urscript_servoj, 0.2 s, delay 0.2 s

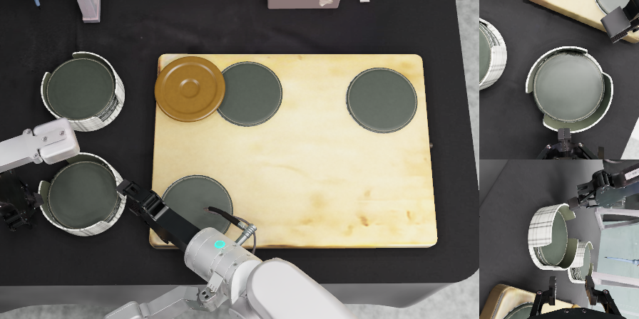R joints -3 52 -39 -118 -48 -3 15, 340 -38 70, 53 73 -43, 37 25 89, 39. L joints -96 43 124 -112 -87 46 8, 340 108 44, 11 -24 -97, -90 -43 0, 0. Camera 157 -201 873, 29 3 -96, 3 -100 -2
servoj([-0.0490, 0.9004, -0.6790, -2.0621, -0.8459, -0.0602, 0.2541]) # right
rq_move(112) # right
servoj([-1.6752, 0.7449, 2.1559, -1.9505, -1.5241, 0.7985, 0.1374]) # left
rq_move(255) # left

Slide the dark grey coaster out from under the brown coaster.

servoj([-0.0205, 0.8380, -0.5927, -2.0474, -0.6047, 0.0789, 0.3993]) # right
rq_move(109) # right
servoj([-1.6647, 0.7441, 2.1617, -1.9484, -1.5183, 0.7905, 0.1430]) # left
